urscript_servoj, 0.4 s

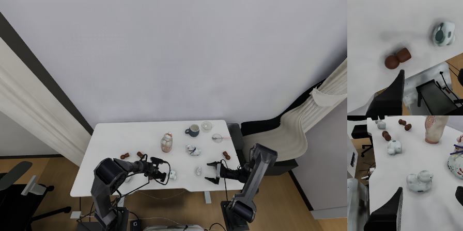R joints -36 149 -39 -97 -62 -18, 245 -242 64, 30 84 -45, 94 -33 2, 88. L joints -37 111 -40 -23 15 3, 214 96 106, 6 -21 -98, -36 -92 17, 88. Camera -54 11 1057, 63 -3 -78, -5 -100 1
servoj([-0.6281, 2.5980, -0.6831, -1.6914, -1.0847, -0.3206]) # right
rq_move(30) # right
servoj([-0.6506, 1.9307, -0.6896, -0.3931, 0.2534, 0.0557]) # left
rq_move(31) # left

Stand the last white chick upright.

rq_move(31) # right
servoj([-0.6571, 1.9559, -0.7404, -0.3649, 0.2967, 0.1150]) # left
rq_move(30) # left
